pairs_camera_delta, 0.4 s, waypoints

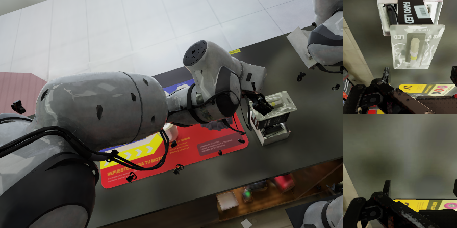R 524 -167 758, 53 37 76, -21 -81 54, 88. L 294 -50 751, 71 25 66, -22 -81 54, 87. Camera 876, -19 -50 -84

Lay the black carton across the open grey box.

R: position x=+0 y=+0 z=+0 rotation rx=-0.3 ry=-0.5 rz=-0.8 | L: position x=-39 y=-14 z=-40 rotation rx=-0.4 ry=-0.3 rz=+0.2 grip=+1
